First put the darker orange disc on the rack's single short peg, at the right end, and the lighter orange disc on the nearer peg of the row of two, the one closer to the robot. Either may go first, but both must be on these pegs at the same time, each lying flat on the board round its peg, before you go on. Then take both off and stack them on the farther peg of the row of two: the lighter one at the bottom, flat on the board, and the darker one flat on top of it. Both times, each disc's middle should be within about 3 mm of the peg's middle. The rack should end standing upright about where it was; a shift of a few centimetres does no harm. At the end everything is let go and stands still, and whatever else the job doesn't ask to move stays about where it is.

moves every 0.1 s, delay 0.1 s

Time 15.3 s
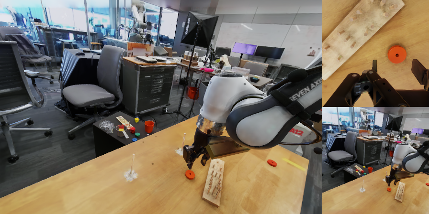C526 R541602343499600500406499466058e610457292

R493507497
R493507497
R494506497
R496505497
R498505498
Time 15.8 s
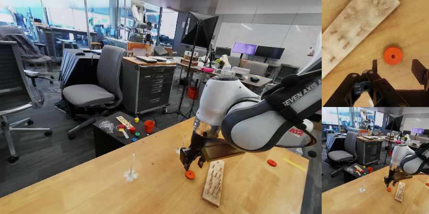C526 R539604343499600500406499466058e608459293

R499503498
R500502498
R500500498
hold
hold
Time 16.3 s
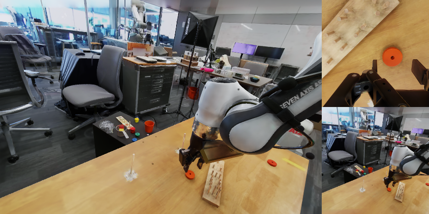C526 R538606342499600500406499466058e608460293

hold
hold
hold
hold
hold
hold
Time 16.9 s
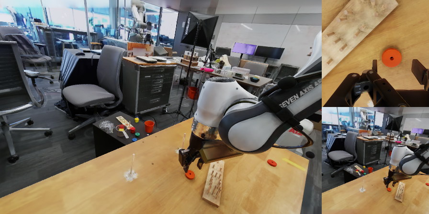C526 R538605342500600499406500467058e607460293

hold
R499503501
R498506502
R497511502
R497514502
R498513502
R498513502
